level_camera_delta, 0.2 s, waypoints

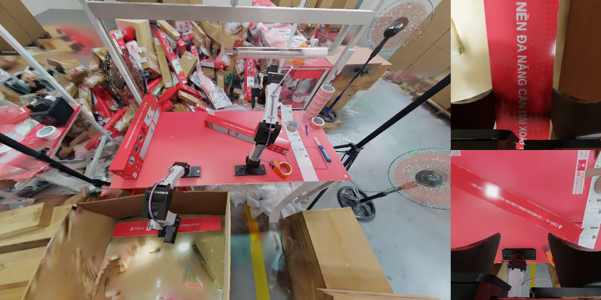R 232 577 704, -2 86 50, 100 1 3, 87. L -334 1089 100, -59 81 -2, -7 -2 100, 75. Camera 902, 3 83 55, 100 -3 0

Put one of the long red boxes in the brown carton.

R500500500 L499502502500501500459
